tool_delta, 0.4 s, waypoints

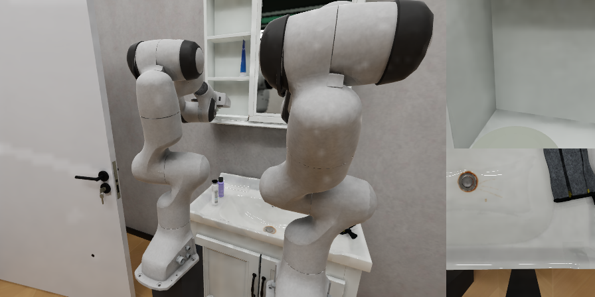R 353 269 754, -2 100 -2, 90 1 -43, 78. L -49 80 1199, 18 34 92, 98 0 -19, 42. Camera 567, 0 26 96, 100 0 0

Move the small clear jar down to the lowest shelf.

L496502554502503499496
